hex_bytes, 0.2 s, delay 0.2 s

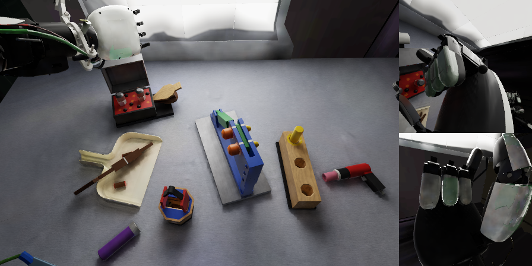R 273 208 247, -55 -83 14, -6 -13 -99, 23, tips 47 96 69, 48 48 71, 23 73 8, 36 71 -7, 49 71 -22. L -215 340 480, -20 88 43, 90 -1 44, 28, tips 27 -100 76, 28 -45 78, 18 -73 13, 35 -70 1, 50 -70 -13. Camera 500, -3 82 57, 100 4 0

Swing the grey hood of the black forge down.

800800800800800800B4A80080080080080080080080080080080080080080080083282282680B8177EDA45800800800800800800800800800800800800800800800
